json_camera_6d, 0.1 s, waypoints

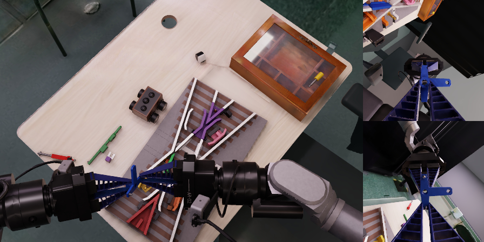R -78 120 804, -100 2 3, -3 -87 -49, 12. L -109 130 788, 95 -19 26, -3 -86 -51, 17. Camera 1024, 0 -34 -94
{"right": {"position": [-0.078, 0.120, 0.804], "rotation": [-0.014, 0.495, -0.869, -0.028, -0.869, -0.494], "gripper": 0.012}, "left": {"position": [-0.109, 0.130, 0.788], "rotation": [-0.319, -0.474, 0.821, -0.029, -0.861, -0.508], "gripper": 0.017}}

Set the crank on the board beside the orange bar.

{"right": {"position": [-0.078, 0.120, 0.804], "rotation": [-0.012, 0.494, -0.870, -0.028, -0.869, -0.493], "gripper": 0.025}, "left": {"position": [-0.109, 0.130, 0.788], "rotation": [-0.324, -0.465, 0.824, -0.027, -0.866, -0.499], "gripper": 0.000}}
